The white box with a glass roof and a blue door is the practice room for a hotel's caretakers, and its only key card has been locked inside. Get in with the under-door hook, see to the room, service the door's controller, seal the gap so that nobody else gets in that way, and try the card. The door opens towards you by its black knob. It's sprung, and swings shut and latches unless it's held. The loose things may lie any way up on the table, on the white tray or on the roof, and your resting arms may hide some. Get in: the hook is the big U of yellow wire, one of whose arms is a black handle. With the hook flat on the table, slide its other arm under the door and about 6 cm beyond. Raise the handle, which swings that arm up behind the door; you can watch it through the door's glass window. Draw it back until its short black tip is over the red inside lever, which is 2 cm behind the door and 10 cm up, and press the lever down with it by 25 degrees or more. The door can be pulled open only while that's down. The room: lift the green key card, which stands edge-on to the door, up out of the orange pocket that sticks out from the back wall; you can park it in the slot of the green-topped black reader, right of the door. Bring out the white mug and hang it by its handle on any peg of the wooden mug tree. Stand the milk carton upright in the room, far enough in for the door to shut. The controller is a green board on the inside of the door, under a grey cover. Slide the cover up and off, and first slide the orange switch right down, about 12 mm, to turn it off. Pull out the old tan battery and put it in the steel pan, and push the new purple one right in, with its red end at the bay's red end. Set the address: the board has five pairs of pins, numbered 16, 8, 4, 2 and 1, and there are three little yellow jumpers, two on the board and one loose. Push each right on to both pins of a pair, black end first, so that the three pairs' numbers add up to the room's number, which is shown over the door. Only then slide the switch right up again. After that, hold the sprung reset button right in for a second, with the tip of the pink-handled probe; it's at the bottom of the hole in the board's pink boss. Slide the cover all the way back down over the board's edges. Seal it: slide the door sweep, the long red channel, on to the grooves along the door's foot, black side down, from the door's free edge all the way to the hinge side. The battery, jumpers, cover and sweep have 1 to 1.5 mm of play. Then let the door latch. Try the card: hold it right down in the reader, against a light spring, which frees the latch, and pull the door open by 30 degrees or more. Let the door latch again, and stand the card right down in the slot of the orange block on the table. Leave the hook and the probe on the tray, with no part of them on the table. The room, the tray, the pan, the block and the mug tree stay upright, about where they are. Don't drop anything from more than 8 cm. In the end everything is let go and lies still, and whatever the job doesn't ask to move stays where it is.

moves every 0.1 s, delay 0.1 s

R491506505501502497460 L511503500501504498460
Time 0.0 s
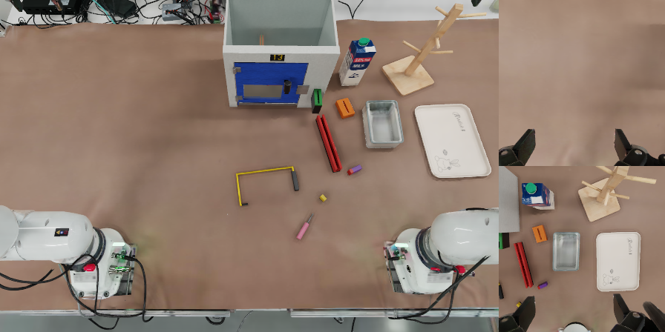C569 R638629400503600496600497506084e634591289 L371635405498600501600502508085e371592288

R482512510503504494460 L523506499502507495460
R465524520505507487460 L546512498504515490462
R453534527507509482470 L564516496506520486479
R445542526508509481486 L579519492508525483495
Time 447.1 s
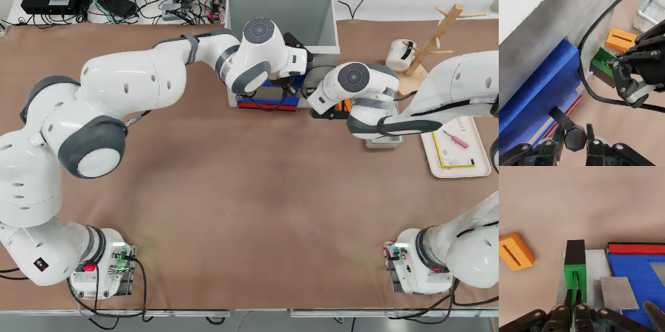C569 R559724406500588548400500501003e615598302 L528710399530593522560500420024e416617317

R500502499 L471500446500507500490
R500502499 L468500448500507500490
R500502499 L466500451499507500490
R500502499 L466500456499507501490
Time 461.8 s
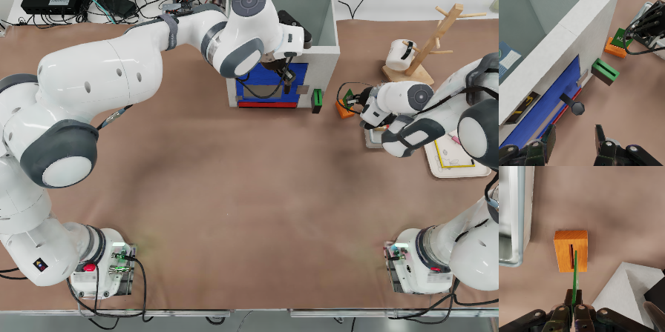C569 R591736409483582555405500470003e612603311 L523689398529593523561500421045e410610311

R506503503
R505502503
R505502503
R504502503
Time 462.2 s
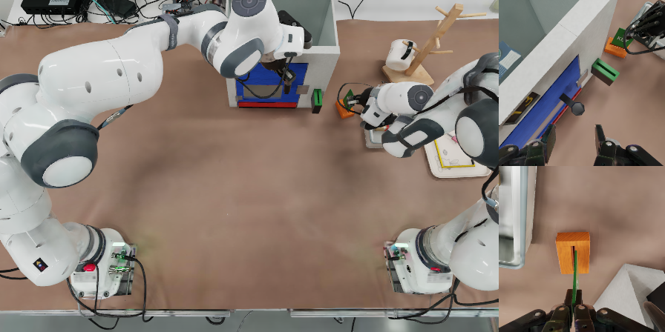C569 R592737409483582555404500470003e611603312 L523689399529593523561500421045e410610311

R504502503
R504502503
R504502503
R504502503
R504502503
R503502502
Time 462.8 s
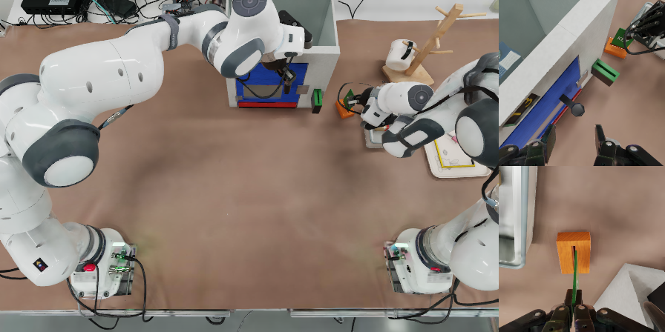C569 R592737410483582555404500471003e611603312 L523689399529593523561500421045e410610311

R502502502
hold
hold
hold
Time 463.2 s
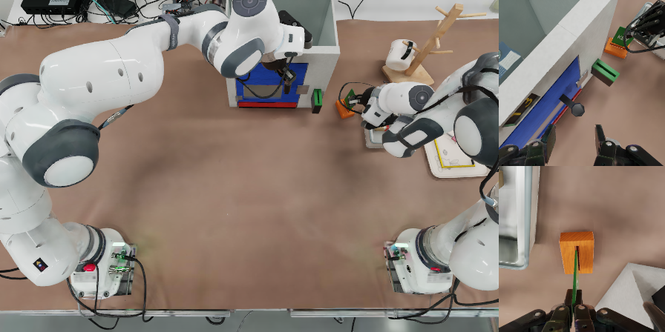C569 R593737410484582555404500472003e611603312 L523689399529593523561500421045e410610311

hold
hold
hold
hold
hold
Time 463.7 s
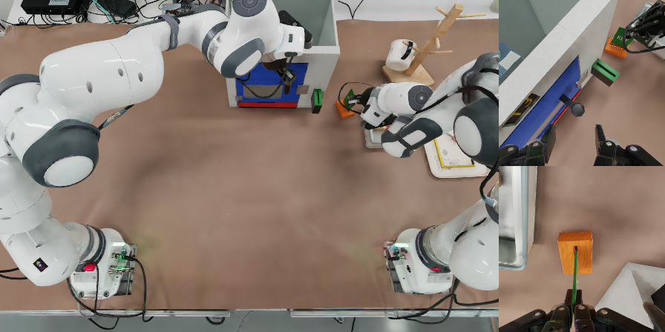C569 R593737410483582555404499472003e611603312 L523689399529593523561500421045e410610311

hold
R500502500
R500504500
R499506500
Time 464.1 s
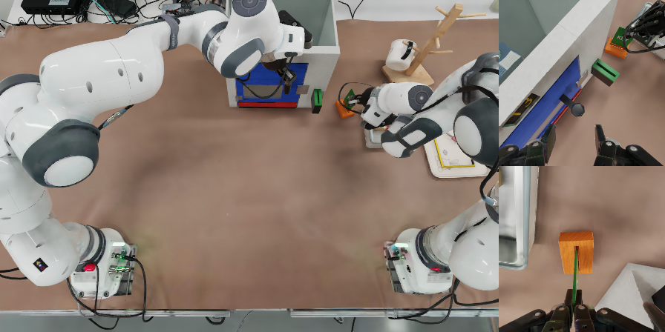C569 R593737410484582555404500472003e611604313 L523689399529593523561500421045e410610311

R499507500
R500507500
R500507501
R500505501
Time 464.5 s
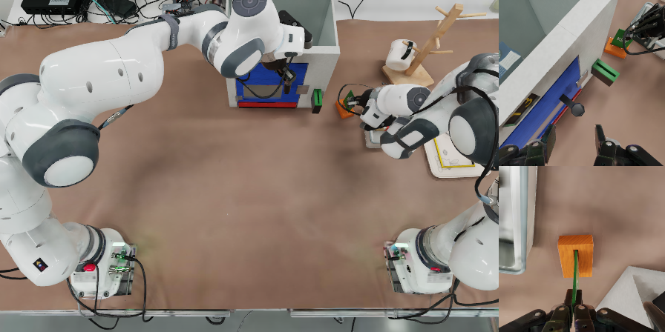C569 R593739410483582555404500472003e609605314 L523689399529593523561500421045e410610311

R500503501
hold
hold
hold
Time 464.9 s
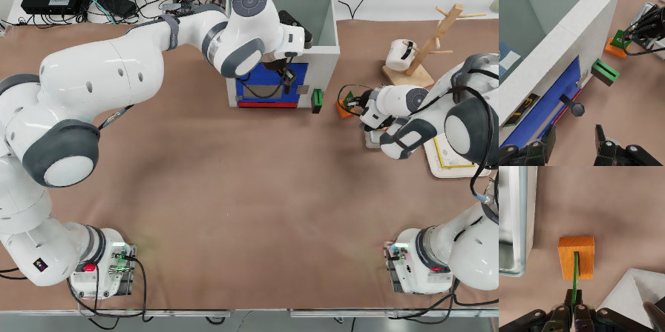C569 R593740410484582555404500471003e609606315 L523689399529593523561500421045e410610311

hold
R500500498499500500497
R501500495
R502500493
R502500492498500500497
R502502493496500499497
R502503494494500499497
R501504496493500498497
R500502498493500498497
R500499499493500499497
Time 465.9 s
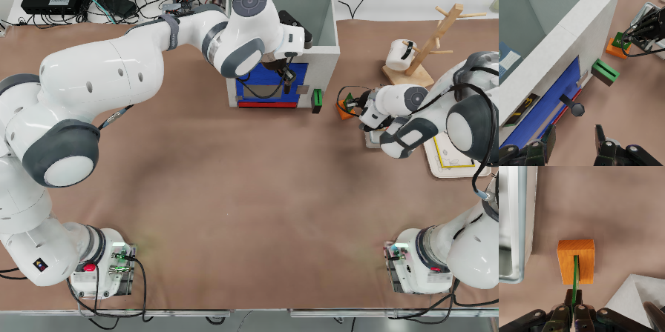C569 R593743410484584552404500471003e610606316 L523689399529593523561500421045e410610311

R500497499494500499497
R501496499495500499497
R501498498495500498497
R501499498496501498497
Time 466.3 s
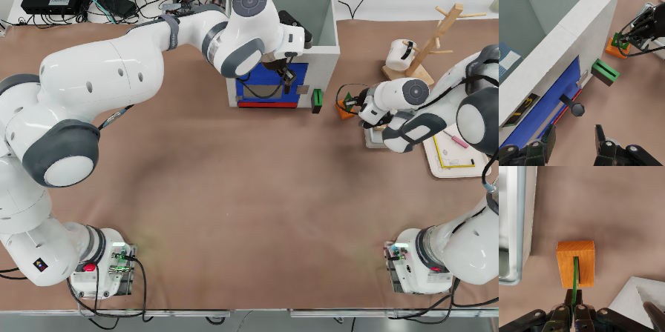C569 R593744411484586548404499471003e615605318 L523689399529593523561500421045e410610311

R500501498496501498497
R501502498497501498497
R501503497497500498497
R502503496497500498497
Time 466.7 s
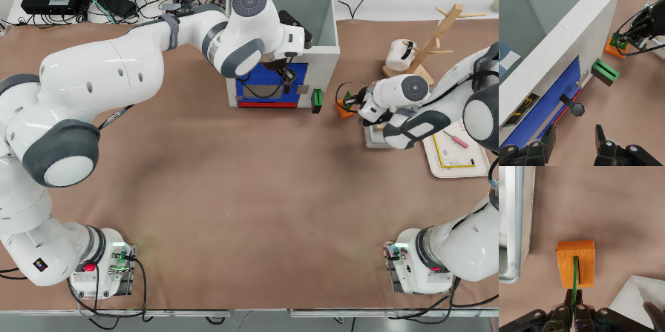C569 R592744412484587547404498471003e618605319 L523689399529593523561500421045e410610311

R502503495497500498497
R502503494497501498497
R502503494497501497497
R502503494497501497497
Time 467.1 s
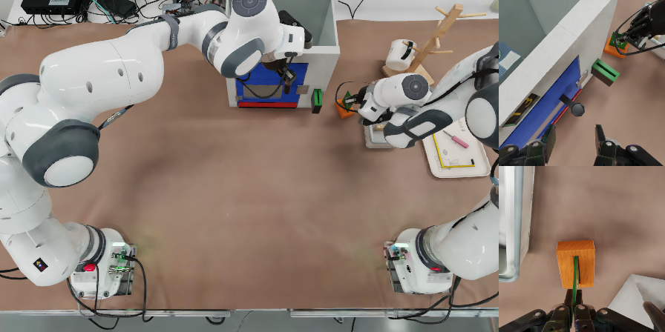C569 R592744412484587547404498471003e619605319 L523689399529593523561500421045e410610311

R502503494497501497497
R503503493497501497497
R503503493498500497497
R503503493498500498497
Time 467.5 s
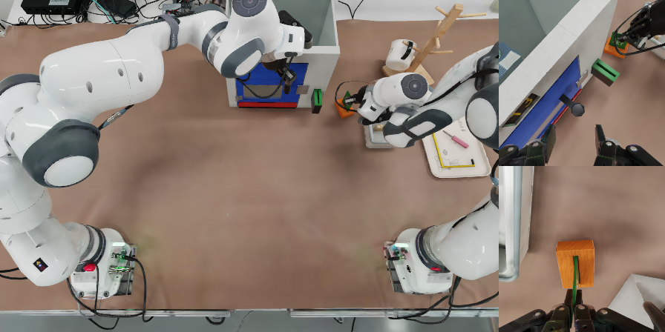C569 R592744413484587546404498471003e619605319 L523689399529593523561500421045e410610311

R503503493498500498497
R503503493498500498497
R503503493498500498497
R503503493498500498497
R503503493498500498497
R503503493498501498497
R503503494498501498497
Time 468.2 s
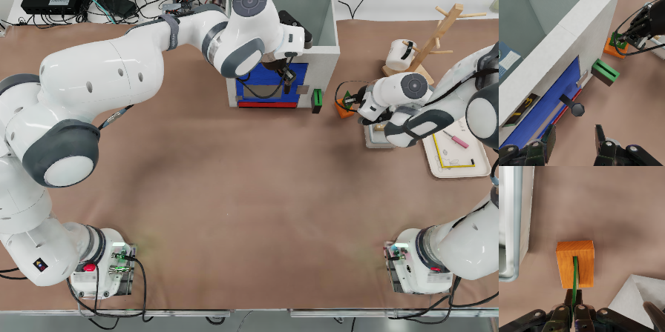C569 R592744412484587546404498471003e619605319 L523689399529593523561500421045e410610311

R503503494
R503503494
R503503494498500498518
R503503494498500498518
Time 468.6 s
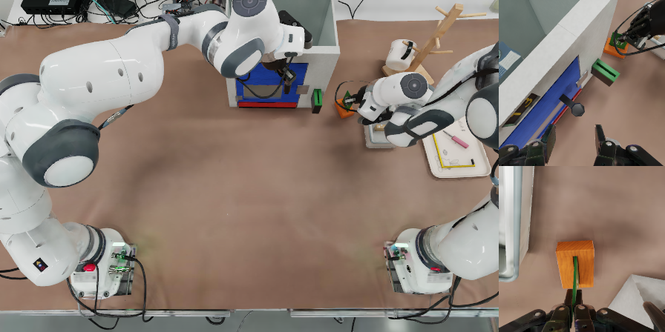C569 R592744412484587546404498471003e619605319 L523690399529593523561500421045e410610311

R503503494498500498518
R500499497500500500506
R499497499
R499496499
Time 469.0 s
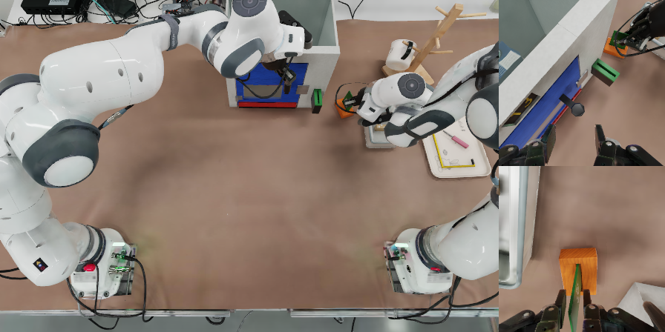C569 R593745411487589544404500471021e619605319 L523690399529593523561500421045e410610311

R499496499
R499496499
R499496499
R499496499
R499496499
R497492501502500503500
R497488502502500503500
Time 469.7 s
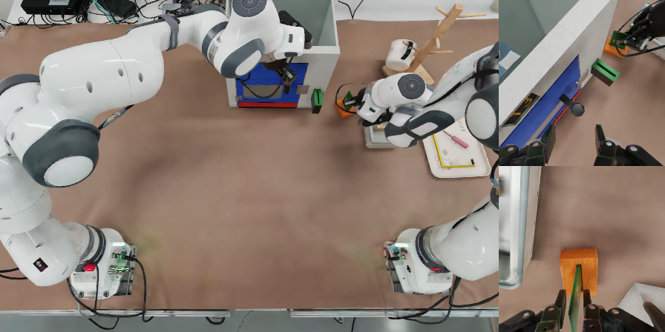C569 R593745411487589544404500471021e618605319 L523690399529593523561500421045e410610311

R499483499502500503500
R501478496
R503472491
R505469487
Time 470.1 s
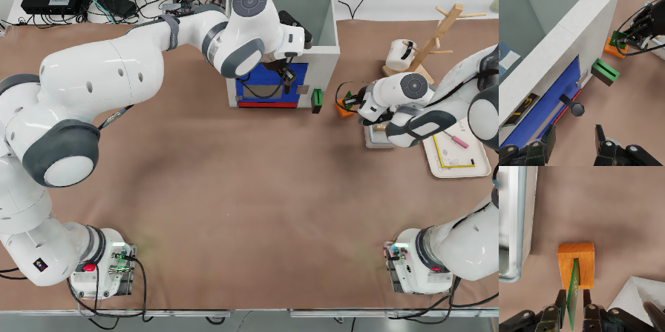C569 R592742411485588546404499471021e620604317 L523690399529593523561500421045e410610311

R507469485
R508470485
R508474487
R507477488
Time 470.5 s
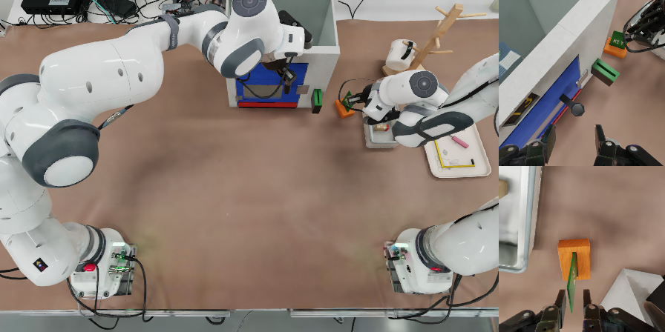C569 R593735408483587546404497471021e626600312 L523689399529593523561500421045e410610311

R507481489
R507483491
R508484492
R508485494
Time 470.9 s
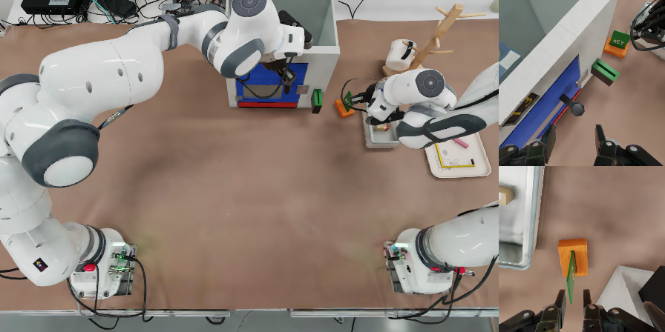C569 R593731405483587546404496471021e630597307 L523689399529593523561500421045e410610311

R508486494
R507487494
R507488495
R507489496
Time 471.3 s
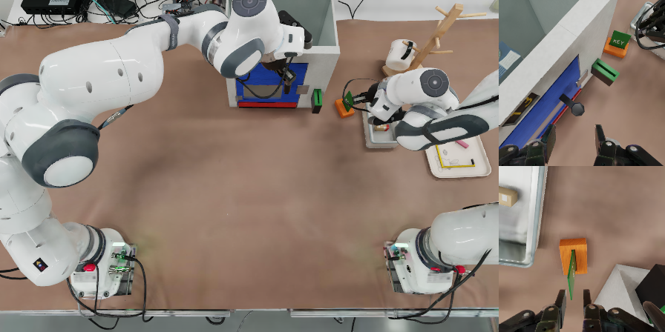C569 R593728404483587546404496471021e632595303 L523689399529593523561500421045e410610311

R507490497
R507490498
R507491498
R507491498
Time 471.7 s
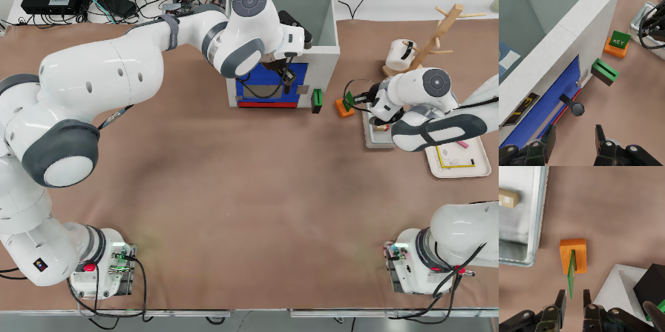C569 R593727403483587546404496471021e633594301 L523689399529593523561500421045e410610311

R507491498
R507491499e503497490
R507491499e506497492
R508491501
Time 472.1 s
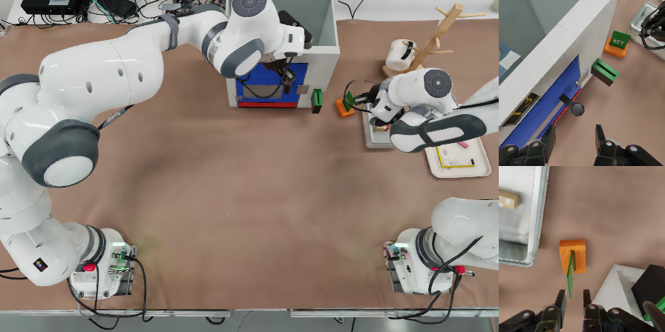C569 R593726401482587546405497470021e633594299 L523689399529593523561500421045e410610311

R509490505
R506490508e511499496
R502491508e509499497
R501490510
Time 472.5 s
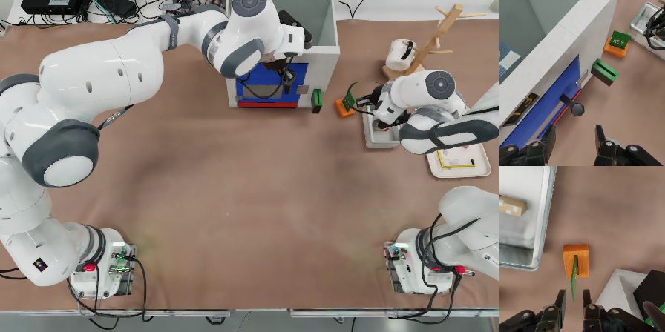C569 R595726399484588545404498470021e635593298 L523689399529593523561500421045e410610311

R498490512
R497490512
R496491511
R496491511
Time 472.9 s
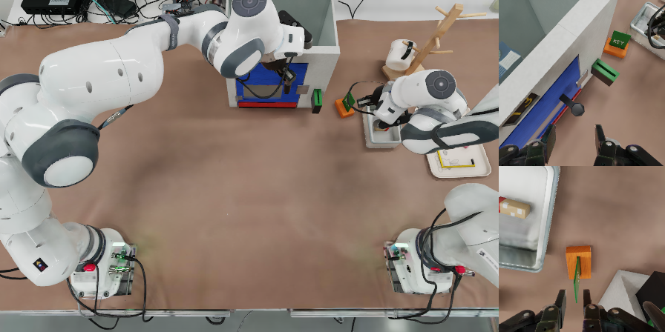C569 R596726399485588545404499471021e636593297 L523689399529593523561500421045e410610311

R497491512
R497491512
R497491512
R497491512
R497491512
R497491511
R497493508
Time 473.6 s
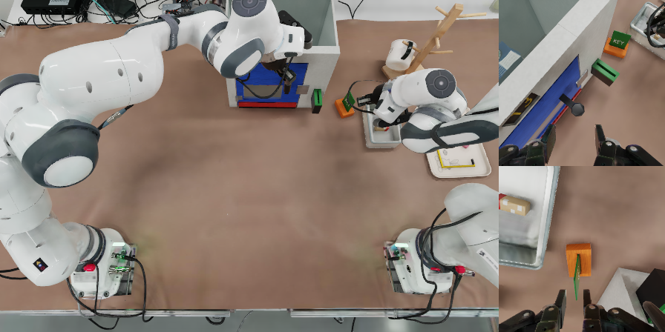C569 R596725401485588546404499471021e636593297 L523689399529593523561500421045e410610311

R497496504
R498498502
hold
hold
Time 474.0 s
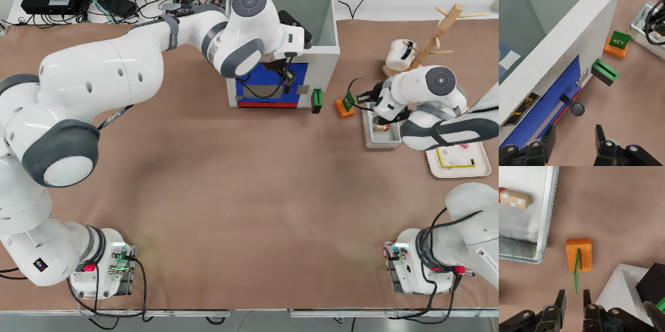C569 R596724402485587546404499471021e636593297 L523689399529593523561500421045e410610311

hold
hold
hold
hold
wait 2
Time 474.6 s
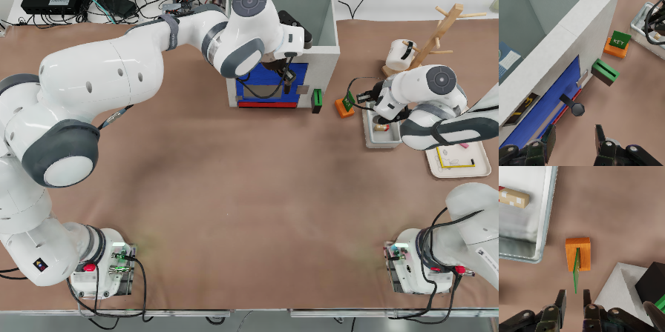C569 R595723402484587546404498471021e637593298 L523689399529593523561500421045e410610311

hold
hold
hold
hold
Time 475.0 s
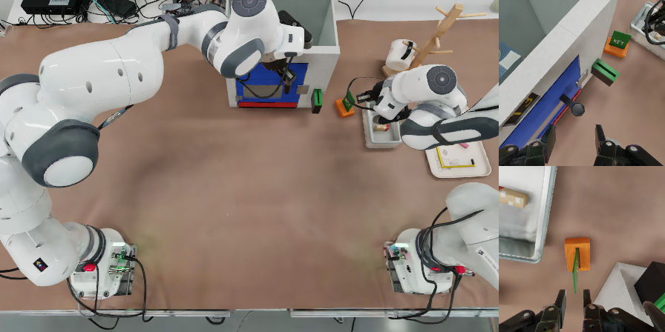C569 R595723402484587546404498471021e638593298 L523689399529593523561500421045e410610311

hold
hold
hold
hold
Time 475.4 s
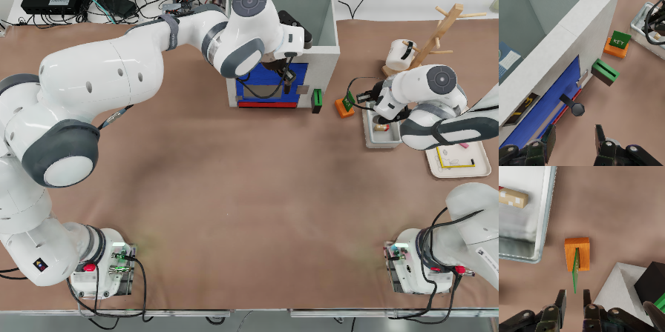C569 R595724402484587546404498471021e638593298 L523689399529593523561500421045e410610311

hold
hold
hold
hold
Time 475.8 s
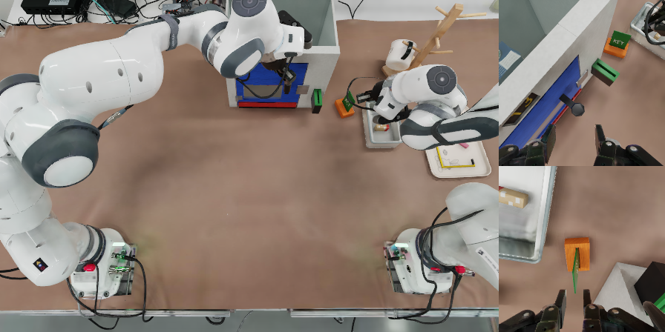C569 R595724402484587546404498471021e638593298 L523689399529593523561500421045e410610311

hold
hold
hold
hold
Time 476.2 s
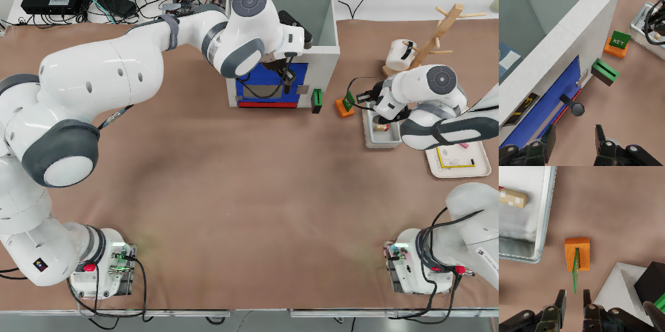C569 R595724402484587546404498471021e638593298 L523689399529593523561500421045e410610311

done
